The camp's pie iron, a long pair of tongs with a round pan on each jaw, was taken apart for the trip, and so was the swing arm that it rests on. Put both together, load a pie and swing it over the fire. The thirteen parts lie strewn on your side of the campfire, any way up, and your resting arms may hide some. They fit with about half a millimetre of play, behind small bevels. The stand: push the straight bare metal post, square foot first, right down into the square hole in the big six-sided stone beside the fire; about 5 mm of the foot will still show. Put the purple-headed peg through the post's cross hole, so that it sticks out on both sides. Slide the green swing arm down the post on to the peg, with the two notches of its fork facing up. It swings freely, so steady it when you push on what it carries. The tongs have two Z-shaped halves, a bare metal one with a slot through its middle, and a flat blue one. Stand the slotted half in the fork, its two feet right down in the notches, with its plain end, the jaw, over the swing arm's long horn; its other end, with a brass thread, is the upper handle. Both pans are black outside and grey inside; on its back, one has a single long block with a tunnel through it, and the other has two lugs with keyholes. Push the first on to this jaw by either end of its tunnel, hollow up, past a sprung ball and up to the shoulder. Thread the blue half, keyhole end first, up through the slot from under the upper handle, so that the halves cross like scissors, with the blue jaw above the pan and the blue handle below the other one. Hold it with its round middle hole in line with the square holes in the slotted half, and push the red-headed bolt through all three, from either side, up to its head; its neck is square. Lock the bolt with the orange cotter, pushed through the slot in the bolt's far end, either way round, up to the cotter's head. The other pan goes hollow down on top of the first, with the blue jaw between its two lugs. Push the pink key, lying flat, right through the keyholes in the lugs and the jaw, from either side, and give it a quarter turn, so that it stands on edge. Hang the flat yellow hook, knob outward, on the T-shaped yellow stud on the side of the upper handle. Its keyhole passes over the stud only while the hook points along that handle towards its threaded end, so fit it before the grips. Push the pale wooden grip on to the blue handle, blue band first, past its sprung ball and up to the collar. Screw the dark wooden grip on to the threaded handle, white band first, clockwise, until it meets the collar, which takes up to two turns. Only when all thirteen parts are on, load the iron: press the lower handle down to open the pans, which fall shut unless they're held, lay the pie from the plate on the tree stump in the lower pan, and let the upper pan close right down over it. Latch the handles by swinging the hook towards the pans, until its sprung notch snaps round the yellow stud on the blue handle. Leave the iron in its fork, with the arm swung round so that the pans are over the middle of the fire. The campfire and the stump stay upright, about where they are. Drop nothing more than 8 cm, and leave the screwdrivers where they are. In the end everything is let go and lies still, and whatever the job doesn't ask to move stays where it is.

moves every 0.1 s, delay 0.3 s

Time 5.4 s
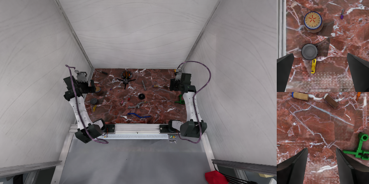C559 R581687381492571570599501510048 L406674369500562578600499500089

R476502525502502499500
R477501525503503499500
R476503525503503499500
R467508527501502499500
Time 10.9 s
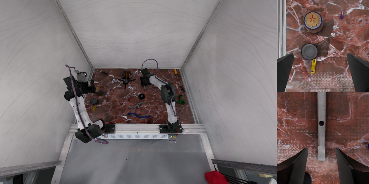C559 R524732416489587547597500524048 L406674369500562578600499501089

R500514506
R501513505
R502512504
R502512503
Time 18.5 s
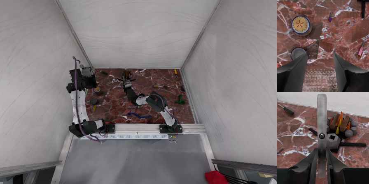C559 R472707405465496594594501535014 L417671377507568573600493497043

L523504506488494499500
L523505507489495499500
L524507508489495499500
R500498499 L530507514488496500500
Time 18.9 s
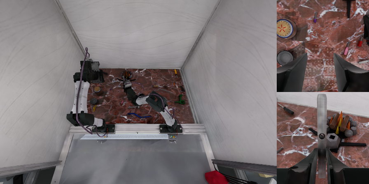C559 R472708405465496594594500535014 L430669385512575565599489494043

R500498499 L525508510490497500500
L524512510489497499500
L522514510488496499500
L527512517488497499500
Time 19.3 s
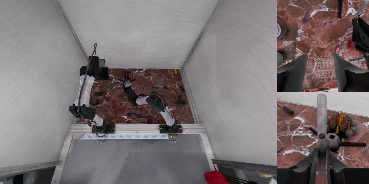C559 R472707405465496594594500535014 L440669391513580559599487496043

L523513512490498499500
L524519508488498499500
L523520505488498499500
L529519511488498498500
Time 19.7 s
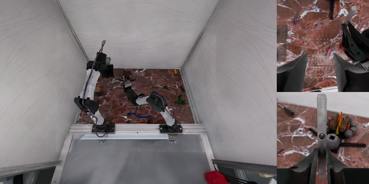C559 R472707405465496594594500535014 L449672397515584552599484497043

L523518508490499499500
L525524504488499500500
L522526501488498500500
L524523503489498500500
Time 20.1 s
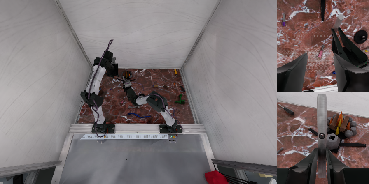C559 R472707405465496594594500535014 L458676403517587546598482498043

L517521501491498500500
L513520501493499501500
L508517501495499501500
L507515504496500501500
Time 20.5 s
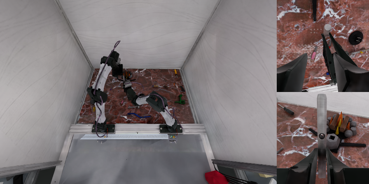C559 R472707405465496594594500535014 L466682406518590539598481500043

L507515506
L505512505
L503512500497500501500
L501510497
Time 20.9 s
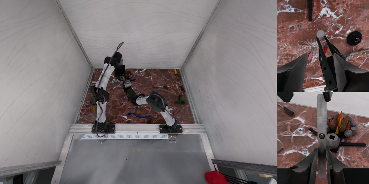C559 R472707405465496594594500535014 L469687408518592536598481500043

L500511497497500501500
L499514495496500501500
L499510495497500501500
L498510495497500501500
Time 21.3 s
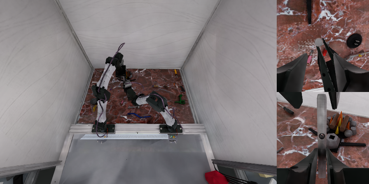C559 R472707405465496594594500535014 L470690409517592534598481500043

L498506495
L498502495
L498501495
L498501494
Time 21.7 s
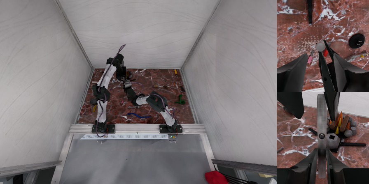C559 R472707405465496594594500535014 L470693409517593532598482501043

L498499495
L499495496
L499493498
L500493498
